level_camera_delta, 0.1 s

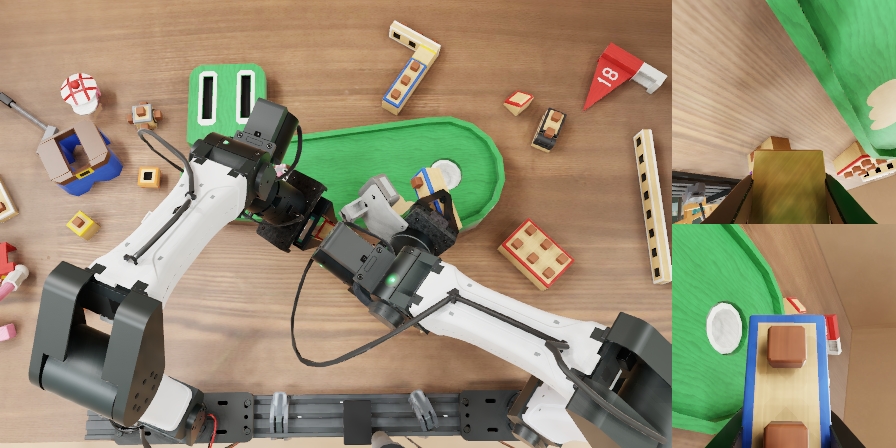R 134 760 255, 44 43 79, 44 -87 23, 31. L -21 803 227, 55 82 -13, 52 -22 83, 31. Camera 907, -1 96 28, 100 1 0

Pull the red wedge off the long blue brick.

R500500500500500500488 L483516467496503505488
